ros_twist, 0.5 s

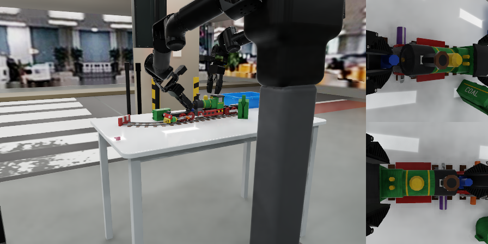R 566 -59 147, -2 20 -98, 100 8 0, 61. L 546 101 87, 5 -70 -71, -100 -8 1, 23. Camera -729 828 344, 86 -46 -23, -47 -88 0

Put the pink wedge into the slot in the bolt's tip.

right_twist: {linear: {x: 0.000, y: 0.000, z: 0.000}, angular: {x: 0.00, y: 0.00, z: 0.00}}
right_gripper: {position: 0.062}
left_twist: {linear: {x: -0.006, y: 0.071, z: 0.069}, angular: {x: 0.00, y: -0.01, z: -0.01}}
left_gripper: {position: 0.046}
